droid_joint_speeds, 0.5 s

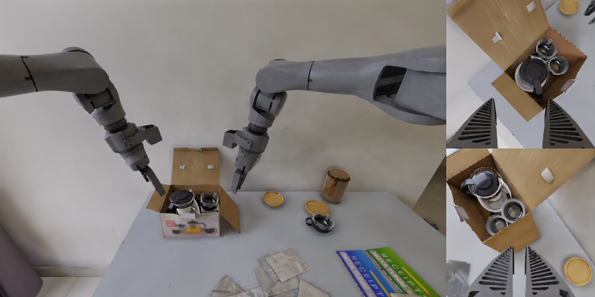R joints 32 -25 -100 -80 89 -75 15, 410 -25 172, 9 21 -97, 84 -54 -4, 23. L joints -41 64 105 -104 -71 74 -30, 392 267 198, 18 -19 -97, -72 -70 0, 98. Base. Camera -117 25 600, 89 0 -45, 0 -100 0

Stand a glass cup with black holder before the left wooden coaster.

[0.01, 0.16, -0.09, 0.13, 0.59, 0.18, -0.51, 0.80, 0.00, 0.00, 0.00, 0.00, 0.00, 0.00, 0.00, 0.17, 0.000, 0.000, 0.000]
